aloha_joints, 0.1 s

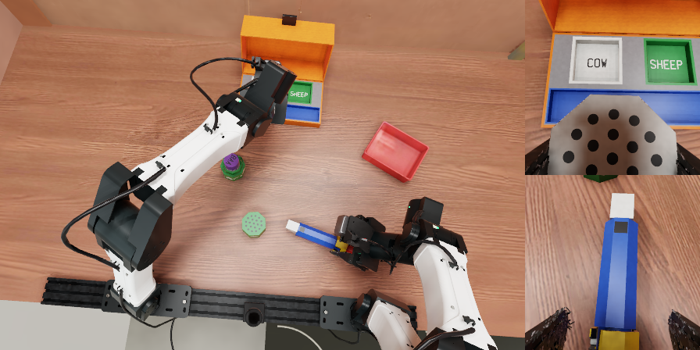R joints -19 69 28 -56 -43 -97, 161 -184 64, 16 67 -73, 97 -25 -2, 62. L joints -32 116 92 -30 -16 -24, 466 8 141, 65 -7 -76, -7 -100 3, 56. Camera 56 -8 814, 32 2 -95, 7 -100 1
[-0.564, 2.021, 1.612, -0.524, -0.288, -0.416, 0.60, -0.327, 1.206, 0.497, -0.972, -0.757, -1.701, 0.66]

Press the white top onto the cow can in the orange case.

[-0.547, 2.043, 1.624, -0.508, -0.338, -0.398, 0.53, -0.327, 1.206, 0.497, -0.972, -0.757, -1.701, 0.65]
